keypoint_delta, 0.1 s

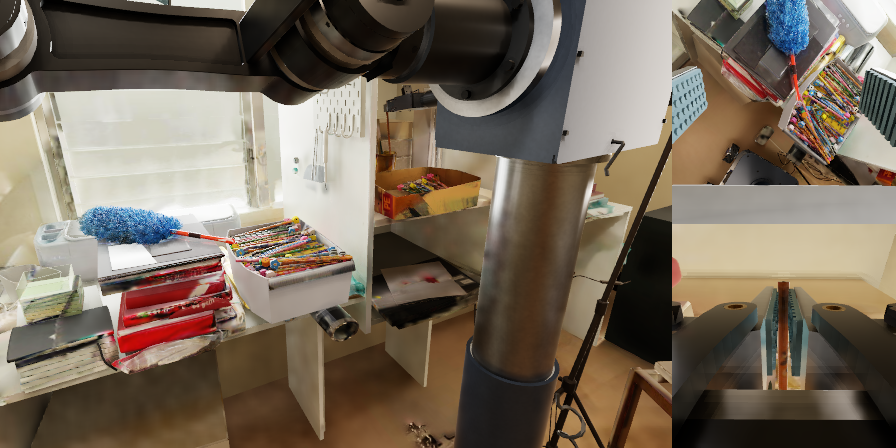R 173 50 1311, -38 13 92, 92 -2 38, 6. L -254 -100 553, -30 84 46, 37 -34 86, 84. Camera 517, 0 33 95, 100 0 0

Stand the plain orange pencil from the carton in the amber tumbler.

R501514499504500503495500499 L500500500500500500500500500
